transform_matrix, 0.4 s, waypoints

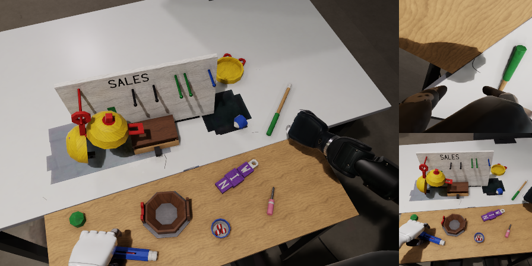R 519 -330 66, 36 -29 -89, 67 74 2, 45, tips -31 77 171, -33 141 178, -32 98 117, -52 101 114, -69 103 109. L 333 223 57, 19 -20 -96, 91 -33 24, 59, tips -7 75 175, -7 148 186, 6 98 122, 25 101 123, 44 103 122. Camera 141 72 862, 48 -13 -87, -25 -97 0
right matrix: -0.650 0.672 0.356 0.519 0.605 0.740 -0.294 -0.330 -0.461 0.024 -0.887 0.066; gripper: 0.045; thumb: -0.031 0.077 0.171; index: -0.033 0.141 0.178; middle: -0.032 0.098 0.117; ring: -0.052 0.101 0.114; little: -0.069 0.103 0.109
left matrix: 0.362 0.914 0.185 0.333 0.924 -0.326 -0.199 0.223 -0.121 0.243 -0.962 0.057; gripper: 0.059; thumb: -0.007 0.075 0.175; index: -0.007 0.148 0.186; middle: 0.006 0.098 0.122; ring: 0.025 0.101 0.123; little: 0.044 0.103 0.122

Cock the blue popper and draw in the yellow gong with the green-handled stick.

right matrix: -0.646 0.653 0.396 0.531 0.543 0.757 -0.363 -0.331 -0.537 -0.019 -0.843 0.062; gripper: 0.042
left matrix: 0.360 0.915 0.181 0.333 0.925 -0.325 -0.196 0.223 -0.120 0.238 -0.964 0.057; gripper: 0.056; thumb: -0.007 0.074 0.175; index: -0.007 0.149 0.186
